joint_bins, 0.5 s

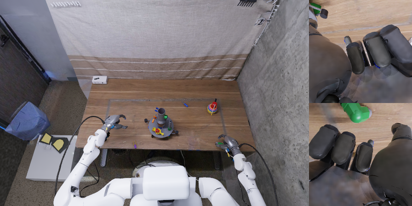R joints -117 -43 37 -115 -9 1 7, 368 -437 81, 25 42 -87, -82 58 4, 46, tips -54 -137 234, -52 -191 234, -22 -142 136, 2 -144 130, 17 -149 127. L joints 94 68 -28 -125 -2 9 -13, 478 274 209, 8 -45 -89, 96 27 -5, 58, tips -79 136 216, -78 204 217, -40 150 120, -16 154 117, 1 158 112. Camera -108 40 1402, 54 1 -84, -1 -100 -2

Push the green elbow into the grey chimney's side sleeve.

122 131 132 124 117 113 125 132 128 128 128 128 128 128 128 128 128 128 128 128 128 128 128 128 128 128 128 128 128 128 161 128 128 128 128 128 128 128 128 128 128 128 128 128 128 128
